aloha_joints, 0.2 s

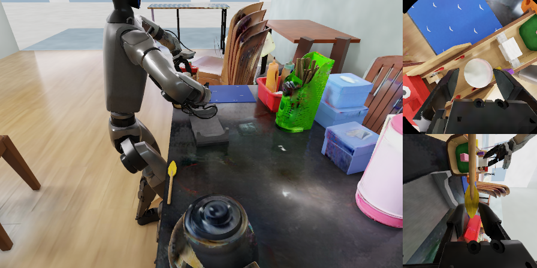R joints -32 -70 55 -14 -37 -20 -4, 234 -49 119, 34 85 -41, 26 33 91, 25. L joints -70 79 -97 33 -60 -1 -51, 287 279 88, 26 -40 -88, -83 -56 1, 64. Camera -124 -886 519, 33 78 -54, 92 -39 0
[-1.215, 1.386, -1.692, 0.575, -1.047, -0.015, -0.882, 0.78, -0.550, -1.223, 0.964, -0.245, -0.647, -0.352, -0.074, 0.30]

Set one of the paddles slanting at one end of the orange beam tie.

[-1.247, 1.455, -1.692, 0.531, -1.042, 0.004, -0.913, 0.78, -0.501, -1.159, 0.930, -0.230, -0.534, -0.268, -0.140, 0.00]
